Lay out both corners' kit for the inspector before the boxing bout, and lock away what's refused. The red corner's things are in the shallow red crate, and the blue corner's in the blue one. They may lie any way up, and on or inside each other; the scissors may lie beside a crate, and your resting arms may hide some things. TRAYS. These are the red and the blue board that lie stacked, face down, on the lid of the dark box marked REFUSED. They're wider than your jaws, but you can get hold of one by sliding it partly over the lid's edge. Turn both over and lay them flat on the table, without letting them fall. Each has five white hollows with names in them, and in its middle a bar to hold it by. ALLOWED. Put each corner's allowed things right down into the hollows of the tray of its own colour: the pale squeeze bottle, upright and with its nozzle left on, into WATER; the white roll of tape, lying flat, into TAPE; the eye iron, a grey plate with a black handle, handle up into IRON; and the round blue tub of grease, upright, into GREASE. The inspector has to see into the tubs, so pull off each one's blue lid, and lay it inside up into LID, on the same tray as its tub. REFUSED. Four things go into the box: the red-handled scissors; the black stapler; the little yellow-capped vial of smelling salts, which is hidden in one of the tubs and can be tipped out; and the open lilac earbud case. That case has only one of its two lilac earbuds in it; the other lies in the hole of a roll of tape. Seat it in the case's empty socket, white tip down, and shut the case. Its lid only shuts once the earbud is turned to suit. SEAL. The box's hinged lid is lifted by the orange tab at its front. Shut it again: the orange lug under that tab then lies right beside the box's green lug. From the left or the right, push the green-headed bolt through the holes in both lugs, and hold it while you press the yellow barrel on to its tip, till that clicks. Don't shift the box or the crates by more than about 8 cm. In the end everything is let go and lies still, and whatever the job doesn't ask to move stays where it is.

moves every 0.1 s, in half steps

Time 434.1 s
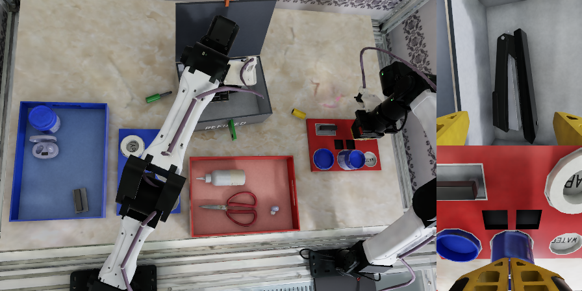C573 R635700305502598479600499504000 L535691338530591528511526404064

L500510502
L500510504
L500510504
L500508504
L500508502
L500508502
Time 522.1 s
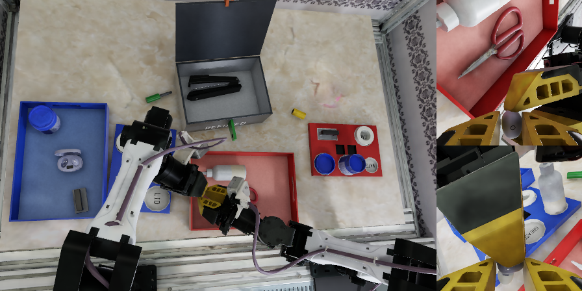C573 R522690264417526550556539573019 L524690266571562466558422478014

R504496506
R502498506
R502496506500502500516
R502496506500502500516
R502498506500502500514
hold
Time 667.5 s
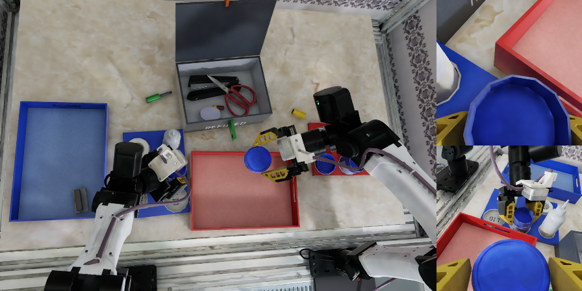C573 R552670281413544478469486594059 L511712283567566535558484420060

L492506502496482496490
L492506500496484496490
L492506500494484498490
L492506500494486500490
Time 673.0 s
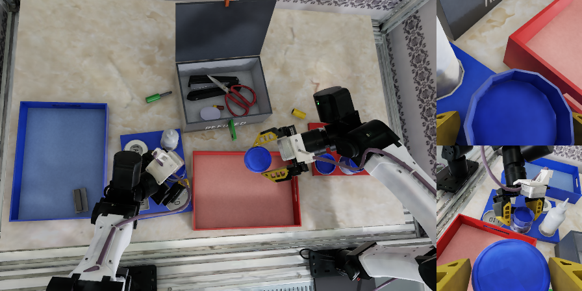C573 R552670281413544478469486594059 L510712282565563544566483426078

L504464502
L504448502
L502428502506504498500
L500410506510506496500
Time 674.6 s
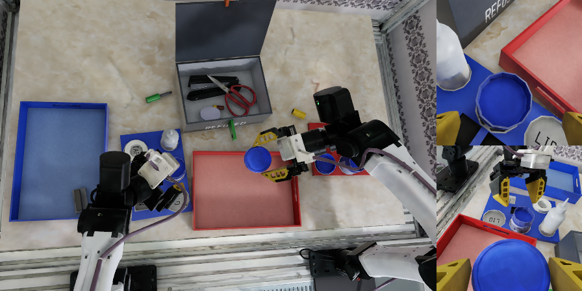C573 R552670281413544478469486594059 L506699278564564542565483426078

L504492508
L502494508
L500498506
L500500504
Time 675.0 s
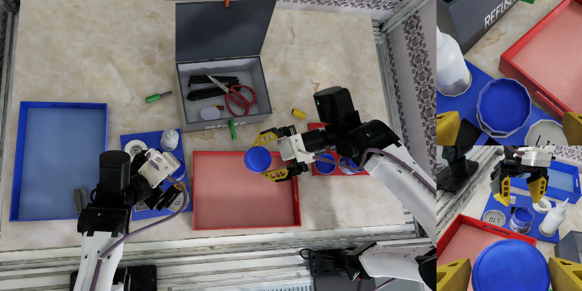C573 R552670281413544478469486594059 L506698279565562543565484425078

hold
hold
hold
hold
L498494498494492504500
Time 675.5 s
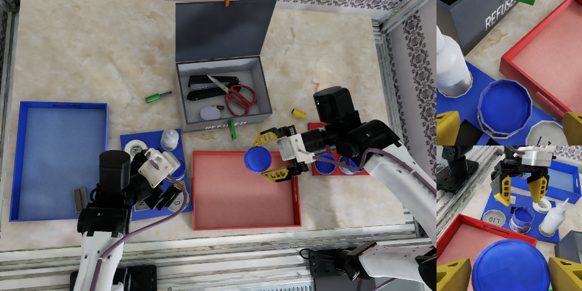C573 R552670281413544478469486594059 L506697280565562544565484425078

L496486496490486506500
L476476491483472511500
L459476480473462515500
L436486465465454518500
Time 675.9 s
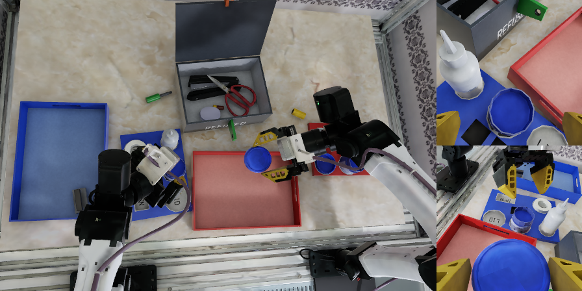C573 R552670281413544478469486594059 L504690281559563550572486432078

L418500452457450518500
L405516442453450518500
L397522437453450520500
L419526440459462516500
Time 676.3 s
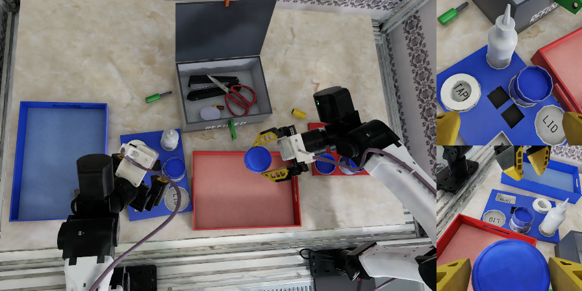C573 R552670281413544478469486594059 L492687278543573553586483452078

L423526436461466514460
L419526434463468514460
L423522438467470515471
L423522438467472517492
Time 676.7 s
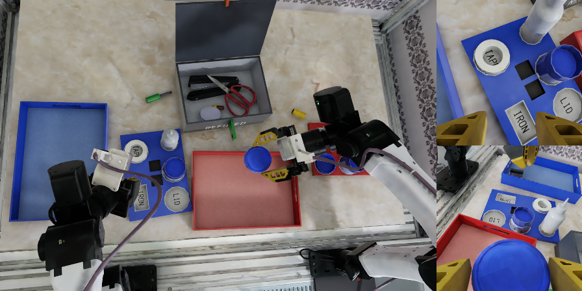C573 R552670281413544478469486594059 L479688273531581551594482471034

L423526436467474517500
L429526441469476515500
L429532439465474514500
L431536439463474512500
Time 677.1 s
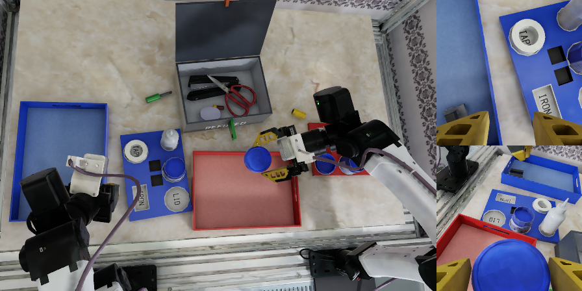C573 R552670281413544478469486594059 L467689269518586548598486487032

L441534443465476510500
L448536448465478510500
L458536450467478511500
L460536454468478509500
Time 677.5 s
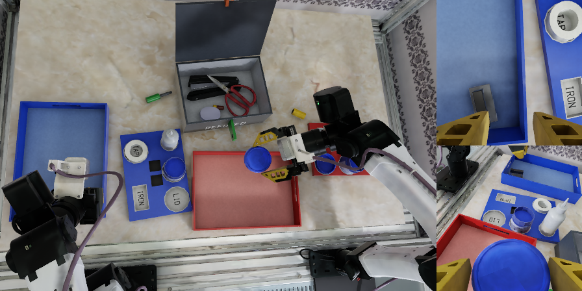C573 R552670281413544478469486594059 L459692266509591541600490500032

L468532457472480507500
L474532461472480507500
L480532465474478507500
L483532467474478507500
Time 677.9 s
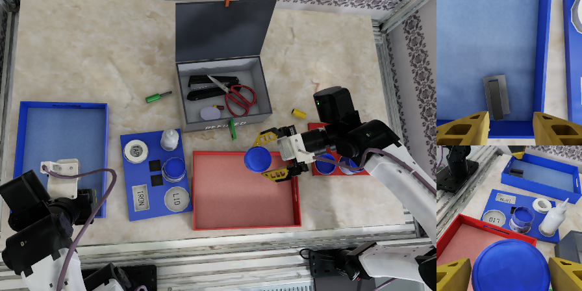C573 R552670281413544478469486594059 L454695264503593535599494508032

L483532469476478507500
L485532471478480505500
L487534475478480507500
L491536478478480507500
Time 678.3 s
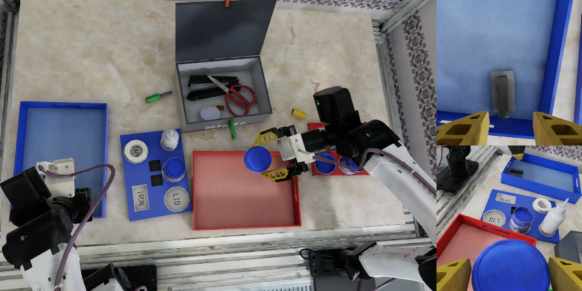C573 R552670281413544478469486594059 L453697263499595531599496516032

L495532478480484505500
L495528474484488503500
L495526472486490503500
L497524472486492503500
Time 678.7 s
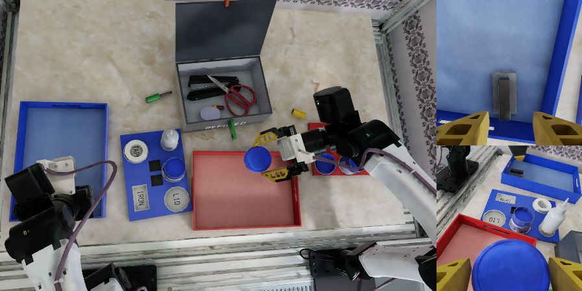C573 R552670281413544478469486594059 L452697264497596530598497519032

L499524472486494503500
L499526470484494501500
L501522474486496501500
L503514480490498500500
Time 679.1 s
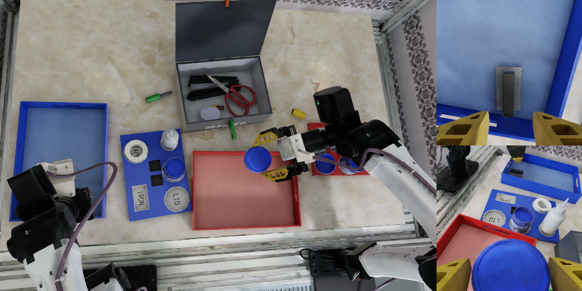C573 R552670281413544478469486594059 L452699262495596526598499522032

L505510486492500500500
L504506490
L504504492
L504504492
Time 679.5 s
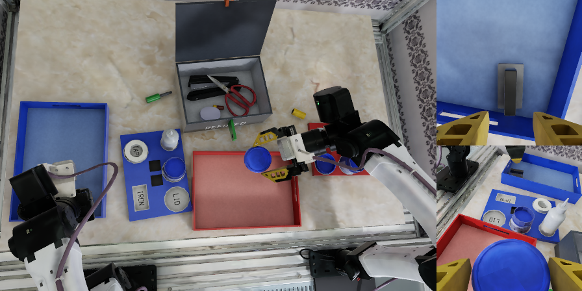C573 R552670281413544478469486594059 L452700261494597524598500522032

L504502494
L504502496
L504502496
L502500498
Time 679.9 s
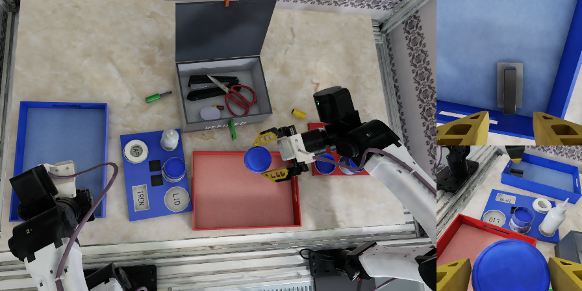C573 R552670281413544478469486594059 L452700261495597524598500522032

L502500498
hold
hold
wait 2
L496518504
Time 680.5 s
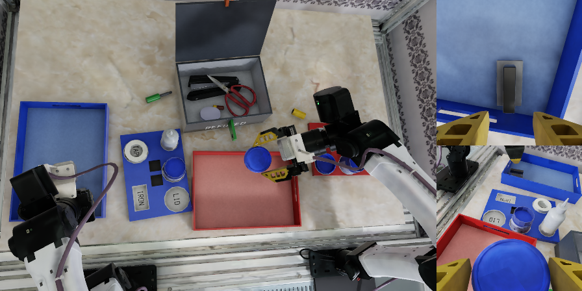C573 R552670281413544478469486594059 L452701260495597523598500522032

L494536506
L492538506
L487532517508502504500
L483520529512504507500
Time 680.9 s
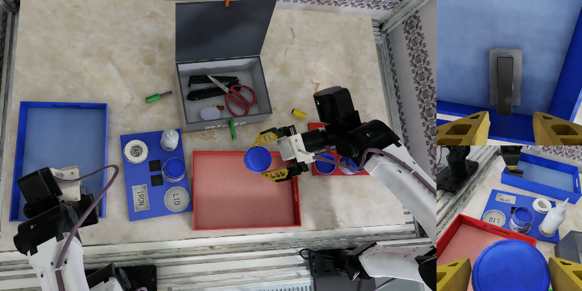C573 R552670281413544478469486594059 L453707258498598518598498522032

L483520531512504507500
L483518529512504507500
L483510525512502507500
L485508525512502507500
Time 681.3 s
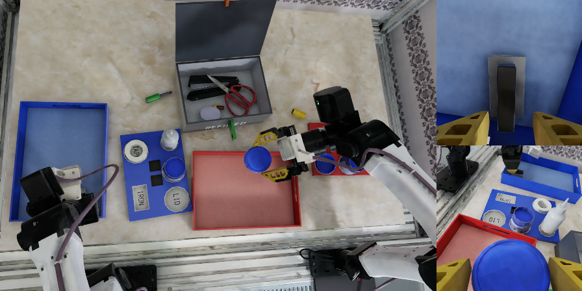C573 R552670281413544478469486594059 L453711259497598519598498522032

L485508525512502507500
L487514523510504504500
L489514524510504504500
L489508524510504504500
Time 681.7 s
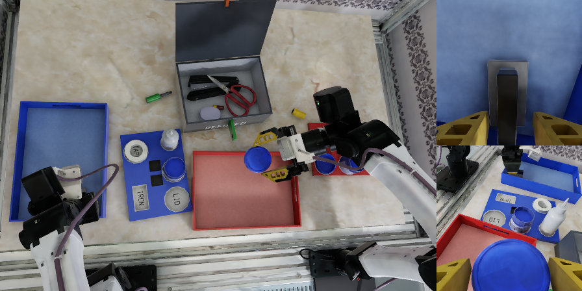C573 R552670281413544478469486594059 L452713259497598519598499521032

L489502524510502506500
L489498522510502506500
L489498520510502504500
L491498518510502504500
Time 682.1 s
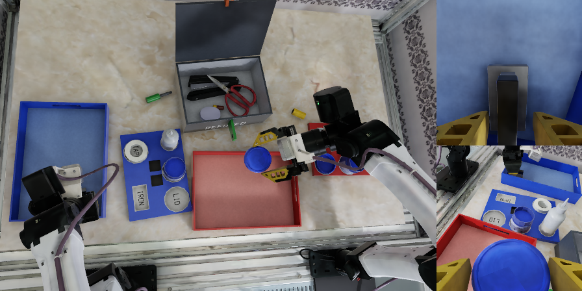C573 R552670281413544478469486594059 L452713260497598520598499521032

L491498518508502504500
L491498516508502504500
L493498512506502502500
L496498506
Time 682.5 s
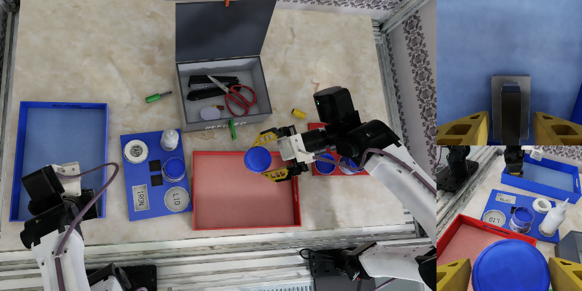C573 R552670281413544478469486594059 L451713262495597523598500520032

hold
hold
hold
hold
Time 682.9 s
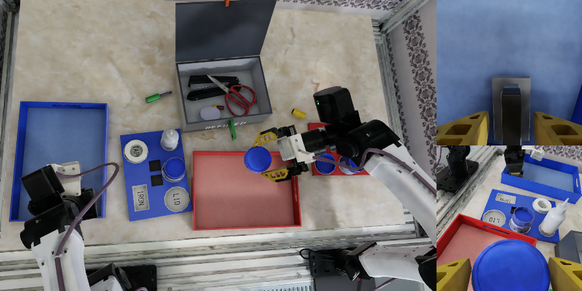C573 R552670281413544478469486594059 L451713262495597523598501519032

L502500498500498500469
L502500500500498500469
L500500500500498500488
L500500498500498500489
L500500498500498500488
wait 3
L500482498
L500464498
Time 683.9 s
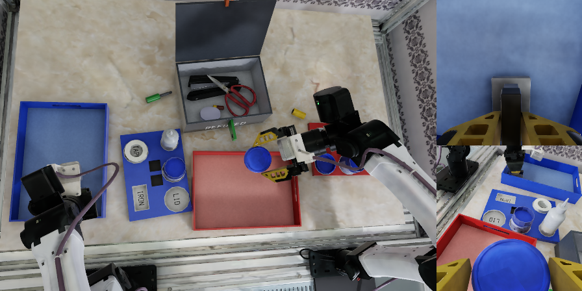C573 R552670281413544478469486594059 L451713262495597523598500519013

L500434498
L500408502
L510398506498502506490
L526406503494502510490
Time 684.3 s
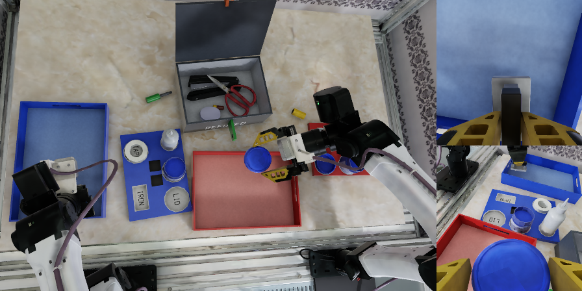C573 R552670281413544478469486594059 L451702264494597525598501519013

L558434493488502509490
L575454485483500511490
L573466483485496511490
L569472487487490513490
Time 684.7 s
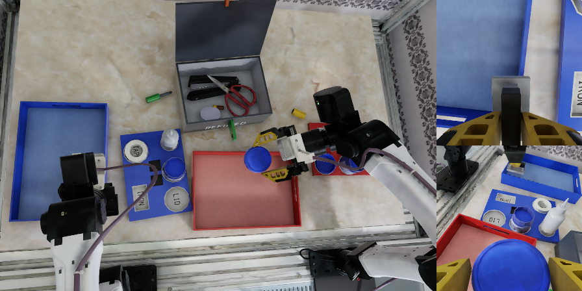C573 R552670281413544478469486594059 L465698263493598518599506511013

L564478493491488516490
L564482497493486516490
L562494499493486516490
L556500501493486518490
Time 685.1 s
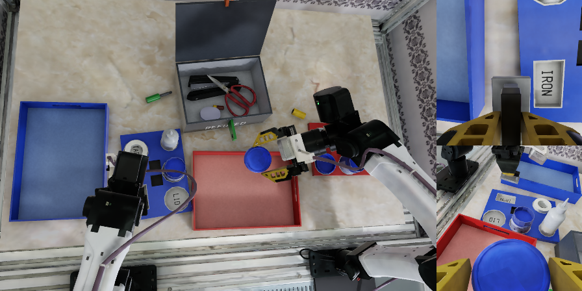C573 R552670281413544478469486594059 L479699262488598514599511509013

L548502502495486518490
L532496505497486516490
L518500507499488514490
L510502510499490514490
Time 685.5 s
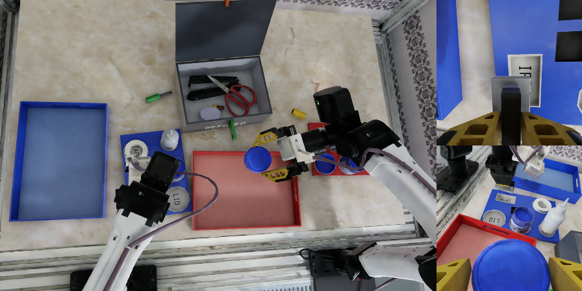C573 R552670281413544478469486594059 L486703262483598509598516511013

L508506510499494514490
L507506512501498512490
L505500516504500510490
L501502516506500508490
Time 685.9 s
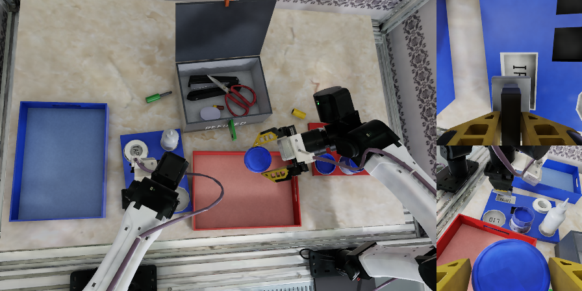C573 R552670281413544478469486594059 L488706261481598506598519512013

L497504514504500508490
L495508512504500508490
L494512508502500508490
L494512506502500508490
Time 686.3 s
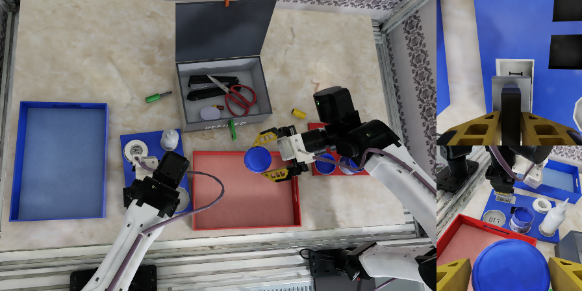C573 R552670281413544478469486594059 L488707262481598507597518513013

L494506504502500508490
L494502506502502508490
L492498504502502508490
L492498502500502508490
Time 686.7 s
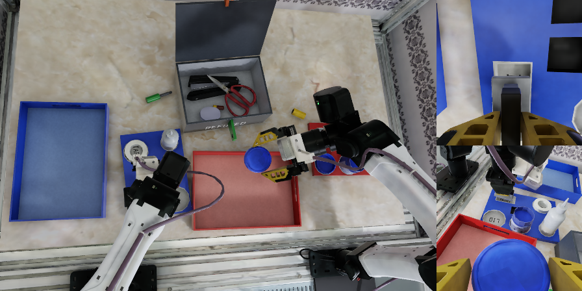C573 R552670281413544478469486594059 L489708263481598508598518513013

L490498502500502510490
L490498502500502510490
L492498502500502508490
L494496500
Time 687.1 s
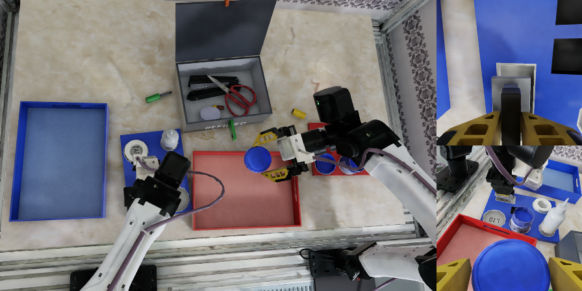C573 R552670281413544478469486594059 L488708263478597508597520513013

L496496500
L498496500
hold
hold
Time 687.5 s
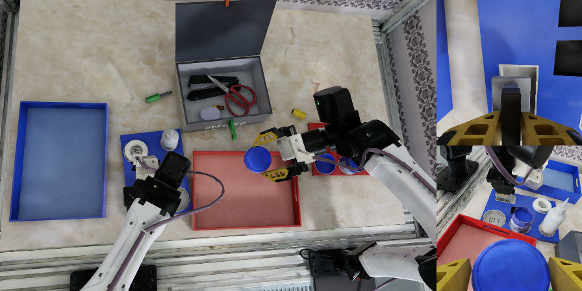C573 R552670281413544478469486594059 L487708263477597509597522513013

hold
hold
hold
hold
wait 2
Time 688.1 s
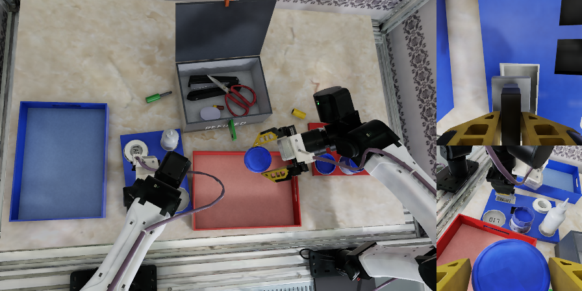C573 R552670281413544478469486594059 L487708263477597508597522512013

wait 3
L500508500
L500514500502498500490
L500520498
L498526498
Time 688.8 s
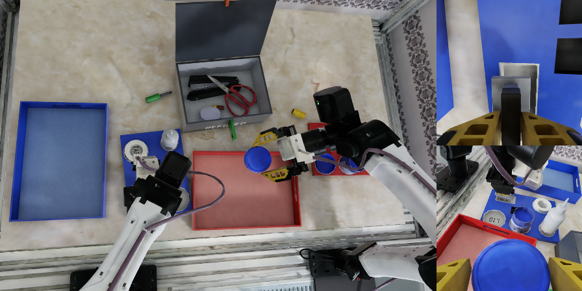C573 R552670281413544478469486594059 L487708263477597508597522512013

L498524500
L498522500
L500518502506498498490
L502516508506498498490
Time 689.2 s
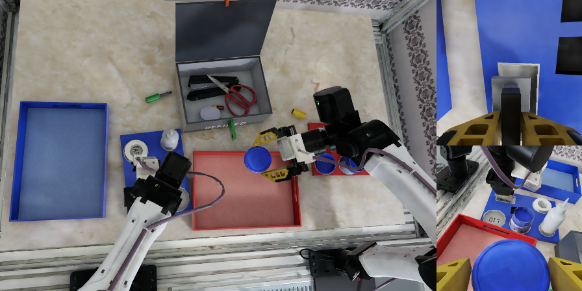C573 R552670281413544478469486594059 L487709263476597507597523512013

L506516510
L505514512
L509512516506498498490
L513508523506496498490
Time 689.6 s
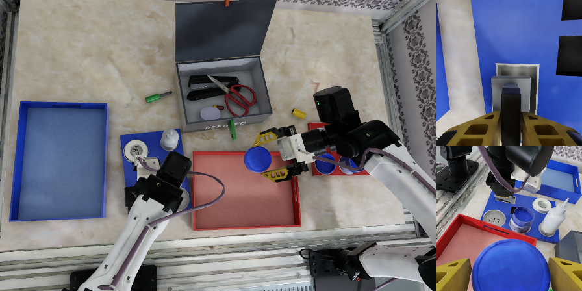C573 R552670281413544478469486594059 L488711262476597506597524511013

L513506523508496496490
L511502525510496496490
L509500520510498496490
L509500518510498496490
L509500518510498496490
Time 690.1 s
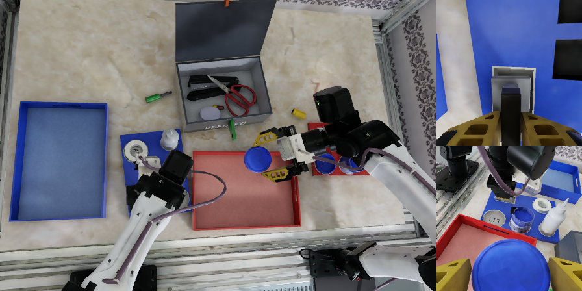C573 R552670281413544478469486594059 L488711263475597505596524511013

L507502518510498496490
L505502516508498496490
L503502512506498496490
L506502508504498496490
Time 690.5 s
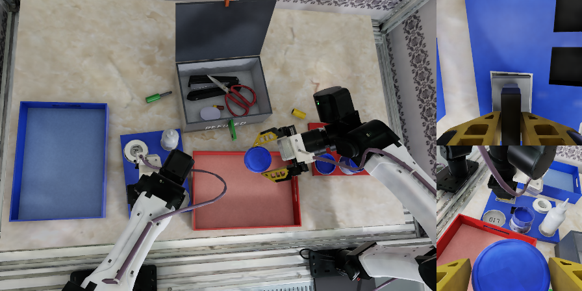C573 R552670281413544478469486594059 L488711264476597508596523513013

L504502506
L504502504
L504502504
L504502502
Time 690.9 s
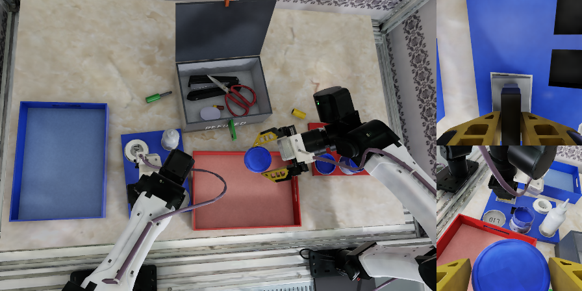C573 R552670281413544478469486594059 L489711265476597509596523513013

hold
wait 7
L502504500
L500508502502500496490
L502510502
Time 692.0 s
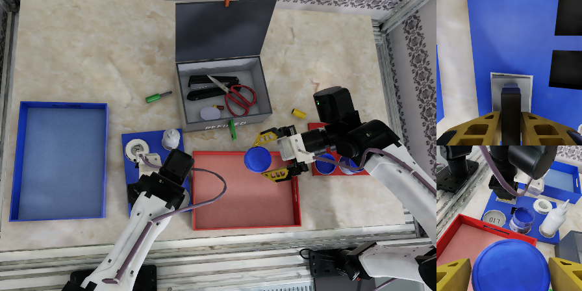C573 R552670281413544478469486594059 L489711265476597509596523514013

L502512502504500496490
L502510502508500490490
L500510502513500483490
L502512504517500477490
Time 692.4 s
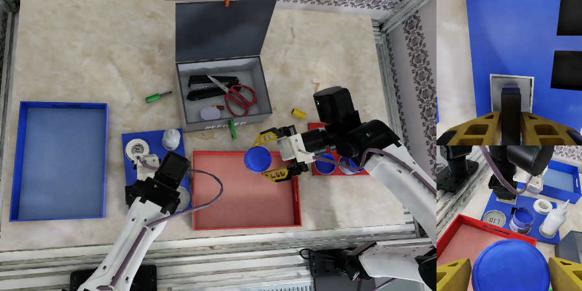C573 R552670281413544478469486594059 L488712265481597513597517514013

L502514504519500475490
L504514504519500477490
L504514506519500477490
L502510502513500483490
